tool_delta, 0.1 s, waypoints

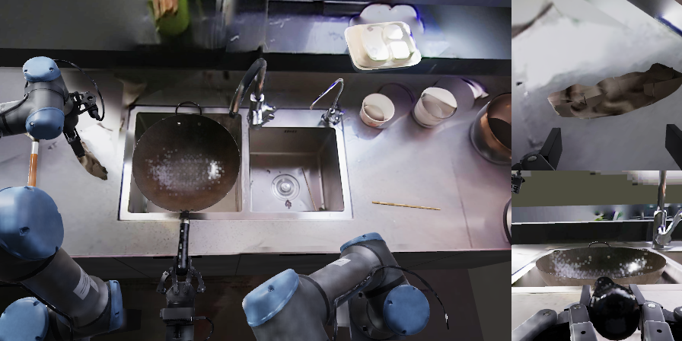R -123 1137 154, -3 0 100, 100 0 3, 36. L -461 1100 489, -4 98 -19, 52 -14 -84, 88. Camera 1396, 7 93 36, 100 -8 0

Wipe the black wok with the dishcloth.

R501499500500500500464 L500497502496501511499
